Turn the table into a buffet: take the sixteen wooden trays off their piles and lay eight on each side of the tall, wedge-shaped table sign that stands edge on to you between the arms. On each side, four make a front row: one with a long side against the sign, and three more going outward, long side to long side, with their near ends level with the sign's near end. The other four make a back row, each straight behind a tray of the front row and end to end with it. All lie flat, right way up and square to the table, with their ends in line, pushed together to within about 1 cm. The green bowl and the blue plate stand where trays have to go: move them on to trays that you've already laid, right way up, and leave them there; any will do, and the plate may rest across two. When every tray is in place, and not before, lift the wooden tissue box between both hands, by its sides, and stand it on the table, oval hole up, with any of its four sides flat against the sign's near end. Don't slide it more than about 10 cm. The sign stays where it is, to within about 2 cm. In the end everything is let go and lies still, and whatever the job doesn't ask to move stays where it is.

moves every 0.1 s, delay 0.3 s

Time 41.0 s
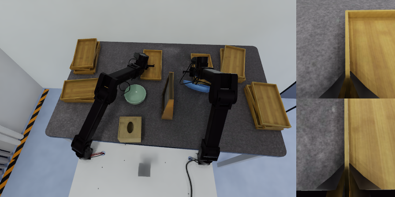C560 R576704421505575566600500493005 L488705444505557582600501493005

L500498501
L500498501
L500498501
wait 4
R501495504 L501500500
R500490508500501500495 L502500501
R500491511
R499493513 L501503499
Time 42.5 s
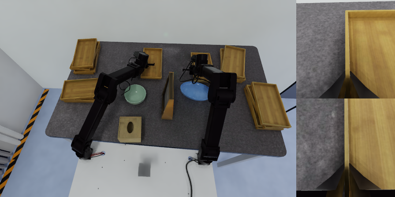C560 R576704424505576565600500492005 L488703445506556583600500493005

R499494504502501500521 L501506499499499500521
R499494504502501500521 L501506499499499500521
R499491505503501500515 L500505498499500501516
R501487507505500500500 L499508497
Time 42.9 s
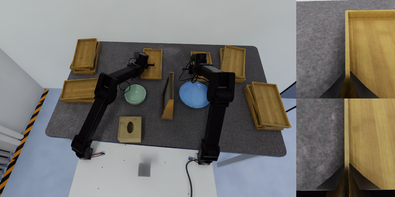C560 R576705426506577564600500492008 L488704445506556583600500493007

R501487507505500500500 L498507497
R501487507505500500500 L499505498
R501487507504500500500 L499504498
R501484504504500500500 L500498497
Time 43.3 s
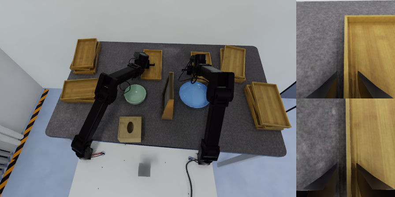C560 R575706425506578563600500491025 L489704445506556583600499494025

R500482501 L500492495
R500480496502500500507 L500483492500500500506
R500480493500500500507 L500474491502500499506
R502476488 L497469487502498499500
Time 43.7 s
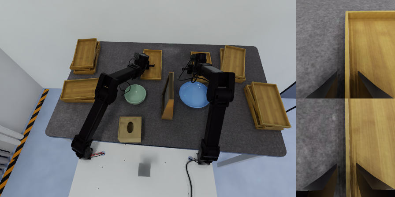C560 R576703426506576565600500491025 L488705444505557582600500494025

R505472484 L495468483501496499500
R518475475 L483472474499488499500
R529481468 L472478467498482499500
R541488461499501500500 L460485462497475499500
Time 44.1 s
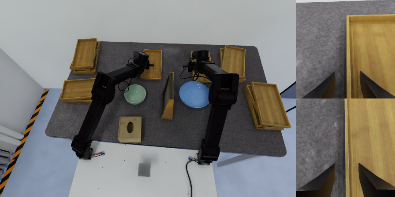C560 R576694423506575566600500491031 L487698440504557582600501495031

R546489458 L454489459497472498500
R548489457 L452490458497470498500
R549488457501499499500 L453490457497470498500
R547489457 L453491456497469497500
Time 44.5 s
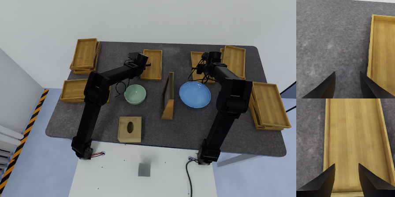C560 R588688410508576565599500488031 L476691427485560579598502518031

R547490456500499500500 L452492455497469497500
R546490456 L451492455497469497500
R546490455 L449492454498469497500
R545491455500498500500 L450491453498469497500
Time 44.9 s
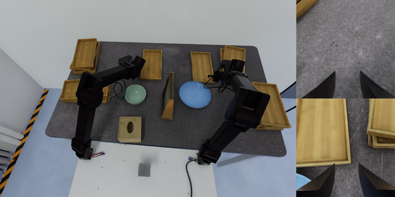C560 R608683392509575565599500485031 L459689412459564565585501552031

R545491455 L450491453498469498500
R544491456 L451491453498469498500
R545489456500497500500 L452491452498470497500
R542491460 L453491451498470496500
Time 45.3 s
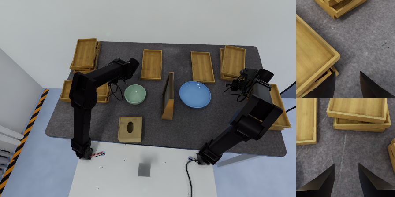C560 R627680373511576565599500483031 L441687397441569543560501580031

R538495463500498501500 L454491452499470496500
R526503475500497502500 L456493453499471496500
R517508486501497501500 L458495454499472496500
R505507496501497501500 L467501464499479497500
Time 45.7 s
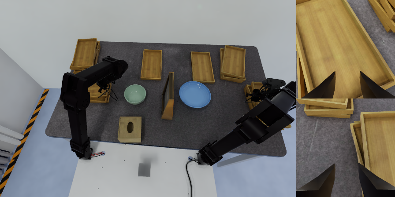C560 R645676356512576564598500482031 L423684382433572518526500596031

L475506473499485498500
R497498503 L488505485499493499500
R497498503 L495500493500497499500
R497498503 L499497496
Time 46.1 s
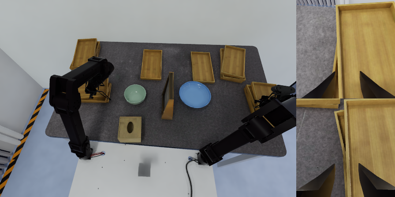C560 R652679349511576564598500482031 L408685369433574497495500600031

R498498502 L499496496
R499499502 L499496495
L499496495
L499497496
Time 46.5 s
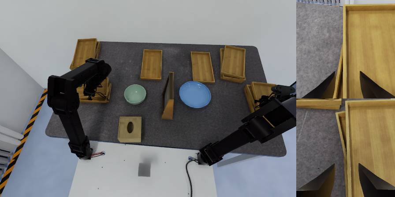C560 R652679350510576565599501483031 L406686367434575495491500600031

L499499497
hold
hold
hold
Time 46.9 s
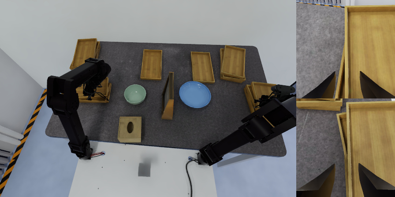C560 R651678350510575565599501484031 L406685366434575494491500600031

hold
R501511505 L495511499
R503521511500499501500 L491521499499500501500
R503527513 L489526501
R503527511 L490526502
R503520508 L492520503
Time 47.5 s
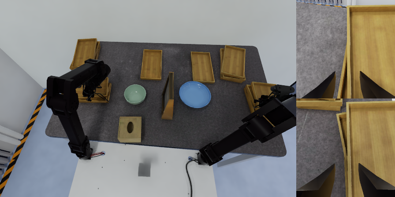C560 R652680352509575565599501485031 L405687365434575493490501599031

R503516506 L493515504
R503508503 L496508504
R502504501 L497503502
R502502499500502500469 L499502502500501501469
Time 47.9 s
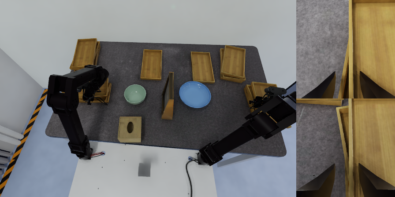C560 R652689355508575565599502486031 L402696365435575492489502599031

R502502498499502500469 L499502501500501500469
R502502498499501500482 L500502501500501500482
R501502498499501500495 L500502500499501500495
R500502498499501500495 L500502500499501500495
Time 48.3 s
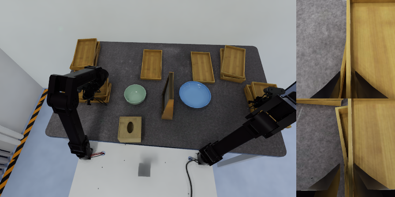C560 R652691356508575566599502486011 L401697366434575493490500600012

R501502498499501500495 L500502500499501500495
R500502498
R501501498
R500501498
R500501499
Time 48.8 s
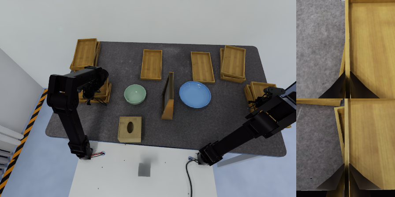C560 R653691356509575566599501486005 L401697366434574494491500600005

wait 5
R500492499 L501493500
R500483499 L501484500
R496474502 L502470503500501499495
R492467508 L502458508501503500495
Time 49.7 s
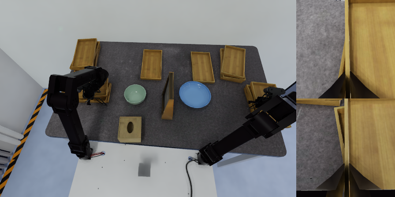C560 R653691356509575566599501485005 L401697366433574494491500600005

R479467521504497498495 L507453520503510502495
R468470531506496497495 L512456527502516503495
R453479540506495498495 L519462537502524504495
R448485544506496498495 L520466544503528505495
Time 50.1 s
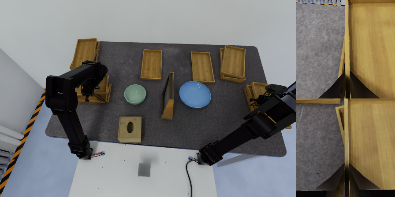C560 R650685355509579561598503482005 L402688368436576494495503600005

R445488547506497497495 L522473549503529504495
R446488548506497497495 L522478551503529504495
R447489548507498497495 L522484553504529504495
R446489548507498498495 L524487554505530503495
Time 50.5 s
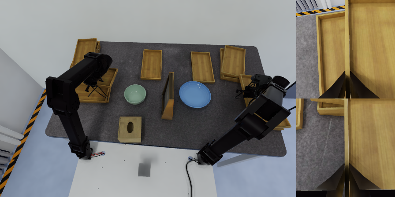C560 R632682368506579561599504485005 L411678380437577513525504597005

R445489548507498498495 L525493557505530501495
R445490548507498499495 L526496559505530500495
R445491549507498499495 L526499559505530500495
R445491549507498499495 L526499559505529500495
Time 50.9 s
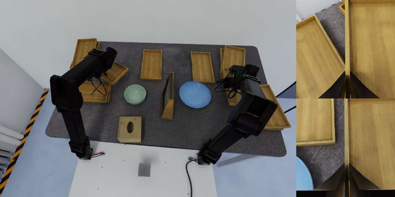C560 R611683384506579561599502487005 L421676397446576535560506580005

R444490549507498499495 L526500559506529500495
R444490549506498500495 L528502559506529499495
R443491549506498500495 L528504558506530498495
R442493547505498500495 L529505558507530498495
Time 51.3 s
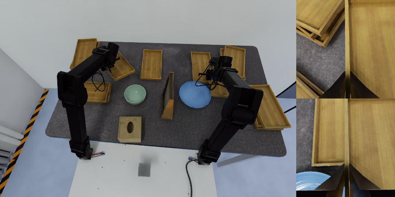C560 R589685399506579561599502489005 L431681416464577552586506551005

R441495545505498500495 L529510553507528498495
R441495544505498500495 L528514550507526498495
R442497544504498501495 L523519537506518498495
R442499544504498501495 L517521526506511498495
